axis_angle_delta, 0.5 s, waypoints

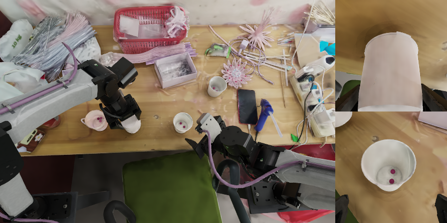R 215 -127 76, 56 57 -60, 72 -70 0, 88. L 258 105 78, -24 -23 -94, 46 -88 9, 57. Camera 57 0 707, 35 -4 -94, -6 -100 3

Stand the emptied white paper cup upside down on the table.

right position: 0.0 0.0 0.0; gripper: 8.9
left position: -1.8 1.3 -1.9; rotation: 0.55 0.82 0.14 7.1; gripper: 5.0
